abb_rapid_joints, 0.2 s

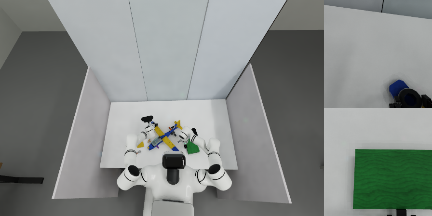R joints 48 111 -131 -62 42 80 131, 304 -129 51, 2 -9 -100, -98 -21 0, 30. L joints -60 -107 155 39 139 33 102, 497 147 47, 49 -4 -87, 14 -98 12, 44. Camera -90 41 1522, 46 2 -89, 0 -100 -2
T_ROB_R: MoveAbsJ [48.5,111.3,-131.3,-61.7,42.3,80.5,131.3], vmax, fine, tool0;
T_ROB_R: g_MoveTo 30.2;
T_ROB_L: MoveAbsJ [-59.5,-107.3,155.5,39.0,139.3,32.7,101.7], vmax, fine, tool0;
T_ROB_L: g_MoveTo 43.6;

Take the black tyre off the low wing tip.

T_ROB_R: g_MoveTo 31.6;
T_ROB_L: MoveAbsJ [-59.6,-104.9,155.4,43.1,140.2,35.1,100.1], vmax, fine, tool0;
T_ROB_L: g_MoveTo 0.0;
